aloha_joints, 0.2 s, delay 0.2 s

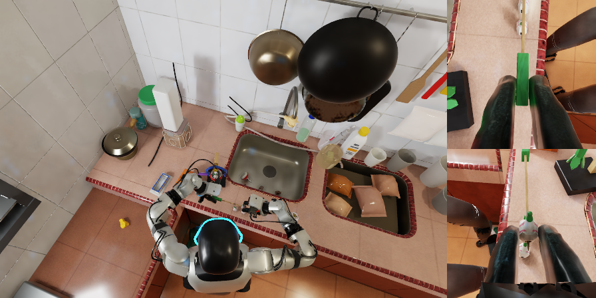R joints -12 -69 18 -15 39 17 52, 249 -121 88, 27 76 -59, 96 -29 5, 17. L joints -75 43 -64 11 -29 23 -70, 289 18 96, -12 -55 -83, -96 28 -5, 10. Camera -105 -2 1131, 54 -2 -84, -1 -100 2
[-1.312, 0.752, -1.121, 0.184, -0.507, 0.406, -1.229, 0.14, -0.217, -1.197, 0.309, -0.266, 0.685, 0.292, 0.911, 0.23]

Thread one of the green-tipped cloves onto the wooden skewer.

[-1.312, 0.752, -1.121, 0.184, -0.507, 0.406, -1.228, 0.00, -0.358, -1.107, 0.394, -0.343, 0.680, 0.461, 0.809, 0.00]
